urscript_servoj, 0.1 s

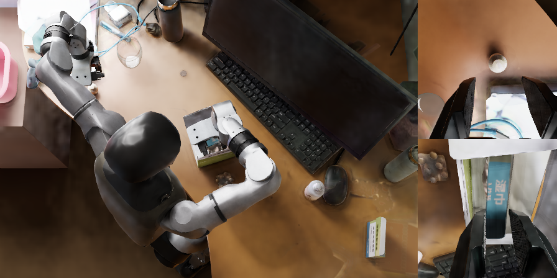R joints -108 -36 97 -11 15 16 67, 233 -8 101, -1 0 -100, 40 92 -1, 20. L joints -62 110 -97 32 20 -78 -27, 80 360 76, -15 -20 -97, -82 58 0, 45. Camera -62 -281 1528, 18 20 -96, 74 -67 0
servoj([-1.8844, -0.6231, 1.6870, -0.1852, 0.2701, 0.2724, 1.1658]) # right
rq_move(192) # right
servoj([-1.0868, 1.9129, -1.6877, 0.5663, 0.3446, -1.3633, -0.4729]) # left
rq_move(115) # left

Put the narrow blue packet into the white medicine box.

servoj([-1.8081, -0.5630, 1.7481, -0.1752, 0.2053, 0.3225, 1.0830]) # right
rq_move(231) # right
rq_move(111) # left
